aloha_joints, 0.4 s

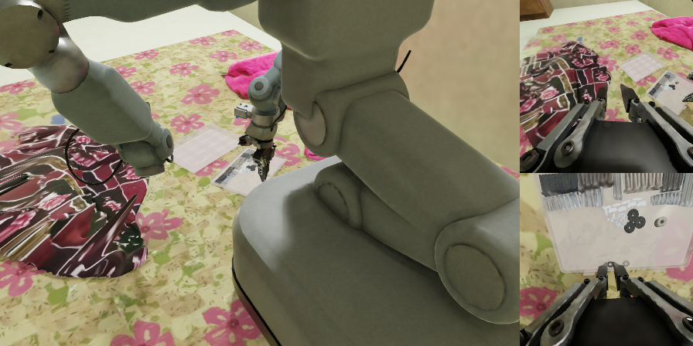R joints -7 76 -89 79 123 -25 47, 295 -10 15, 0 0 -100, 47 -88 0, 11. L joints 121 -8 -16 -115 -54 -27 -26, 312 335 238, 81 -19 -56, -25 -97 -2, 24. Camera -670 584 883, 69 -41 -60, -52 -86 0
[2.113, -0.135, -0.274, -2.002, -0.945, -0.479, -0.447, 0.24, -0.122, 1.321, -1.548, 1.375, 2.154, -0.431, 0.817, 0.11]

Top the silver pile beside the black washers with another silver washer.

[2.113, -0.135, -0.274, -2.002, -0.945, -0.479, -0.447, 0.24, -0.082, 1.289, -1.517, 1.406, 2.205, -0.444, 0.849, 0.08]
